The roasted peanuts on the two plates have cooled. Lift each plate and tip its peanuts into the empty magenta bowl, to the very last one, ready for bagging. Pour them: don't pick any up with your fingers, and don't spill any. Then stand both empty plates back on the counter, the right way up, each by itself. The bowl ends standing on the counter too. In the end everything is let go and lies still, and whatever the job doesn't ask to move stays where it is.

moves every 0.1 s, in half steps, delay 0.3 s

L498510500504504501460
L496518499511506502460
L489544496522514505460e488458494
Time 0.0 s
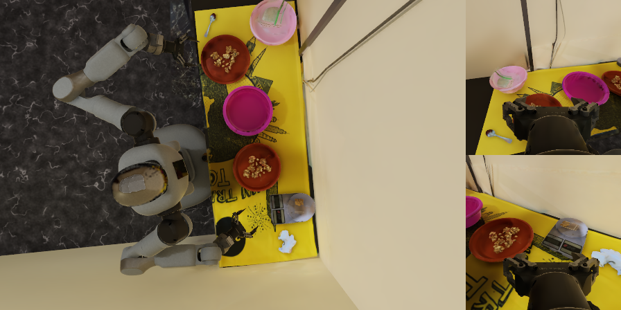C592 R529968162568559544557497418102e389927122 L469928351582557493490503401102e334898306

L482562494530522508463e486452493
L476584493540528512475
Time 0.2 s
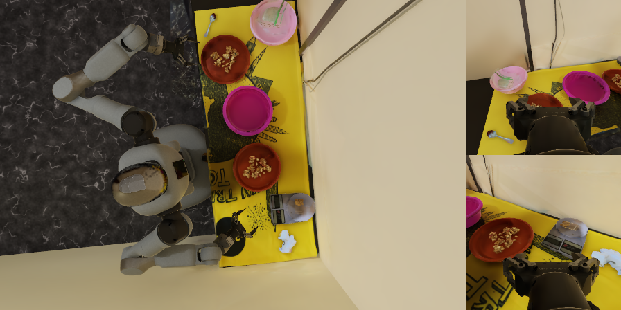C592 R529968162568559544557497418102e389927122 L469929352582557494488506401084e334897306

L474594494548532512486
L473600490550534513500
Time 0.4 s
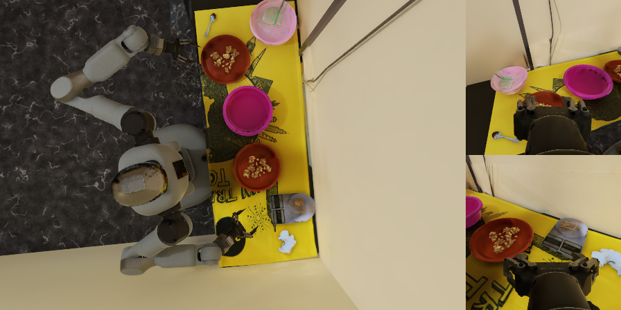C592 R529968162568559544557497418102e389927122 L468933352581559495482515403057e333894305

L475600487550534513500
L477596489550536511500
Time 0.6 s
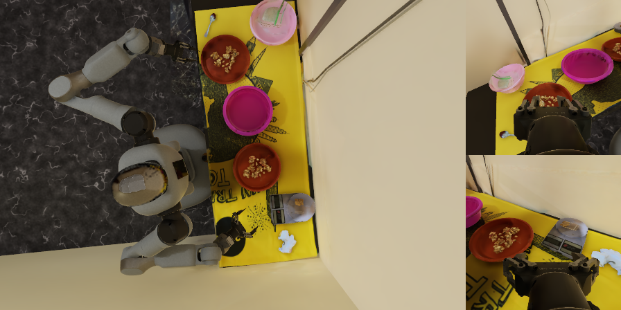C592 R529968162568559544557497418102e389927122 L466942352578563496471530409039e332891304

L479596488550536511500
L481590490548534512500
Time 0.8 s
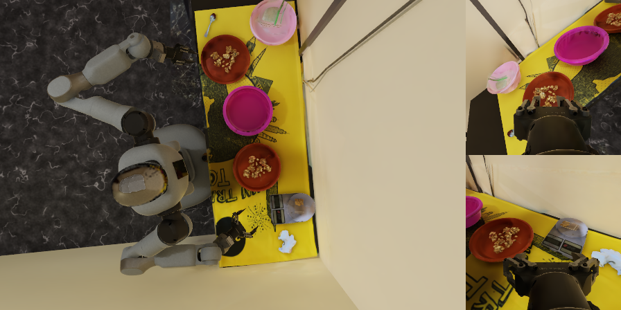C592 R529968162568559544557497418102e389927122 L463952352574567500459546421037e332889303

L487586487546534512500e499512494
L496566491541528509500e502516500
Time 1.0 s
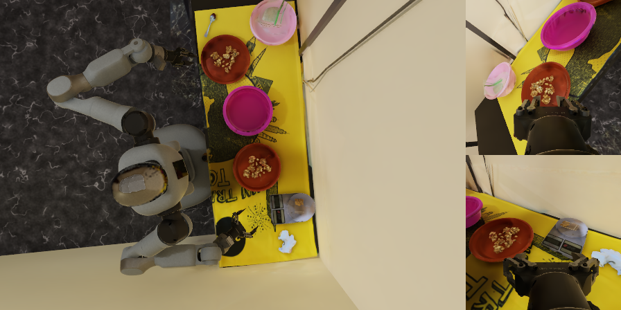C592 R529968162568559544557497418102e389927122 L460962352571570504447558438037e331888303

L506546490534524507500
L511526493522518505500
